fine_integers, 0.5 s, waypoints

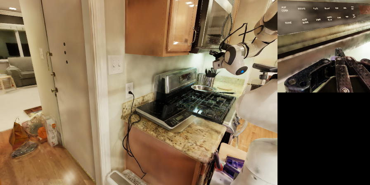R 354 -730 501, 68 -68 27, -63 -73 -26, 0. Camera 134 526 533, 56 -76 -33, -80 -60 3
35429,-72952,50061,14510,-8566,21528,0

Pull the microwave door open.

37946,-74211,50497,14640,-8645,21448,36
